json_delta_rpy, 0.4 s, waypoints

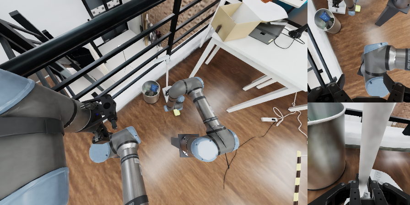R 642 -191 192, 64 39 -66, 61 -78 13, 21. L 122 188 922, 0 0 -100, -92 -38 0, 87. Camera 78 -7 1322, 33 0 -94, -1 -100 0

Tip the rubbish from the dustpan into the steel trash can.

{"right": {"position": {"x": 0.1, "y": -1.2, "z": -3.4}, "rotation": {"roll": 0.0, "pitch": -0.1, "yaw": 0.0}, "grip": 0.69}, "left": {"position": {"x": -0.1, "y": 0.0, "z": -0.2}}}
